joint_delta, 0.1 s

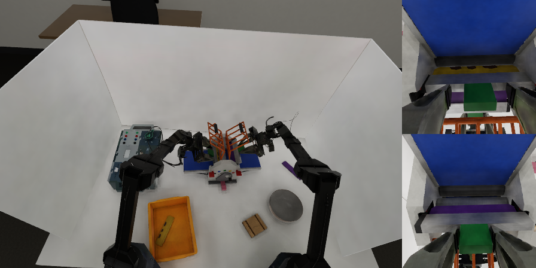R joints 1 41 -19 48 79 70, 503 -126 163, -10 73 -67, -99 -13 0, 32. L joints -15 36 -6 -56 54 -79, 486 16 134, 8 -71 -70, 99 11 0, 61. Camera -73 63 980, 62 1 -78, 5 -100 3

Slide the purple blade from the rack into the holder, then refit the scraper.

R502505498501499500468 L500500500500500500501
